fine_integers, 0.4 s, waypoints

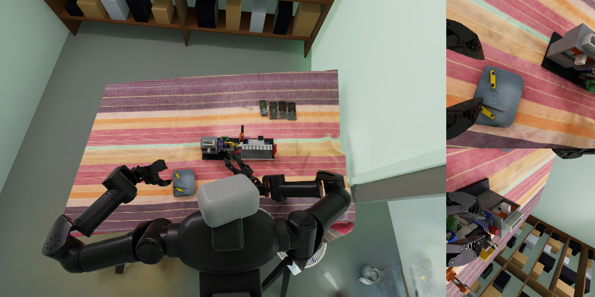R 374 -24 141, 78 60 -17, 59 -64 49, 28. L 294 300 130, 15 -41 -90, -95 -31 -2, 65. Camera 66 0 1286, 30 0 -96, -5 -100 -2
37439,-2409,14142,-19492,-12904,-19648,2843,29442,30019,12979,22993,-16692,5453,6519

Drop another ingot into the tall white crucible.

37439,-2413,14146,-19497,-12909,-19639,2904,28619,31417,12385,23207,-16337,5657,6588
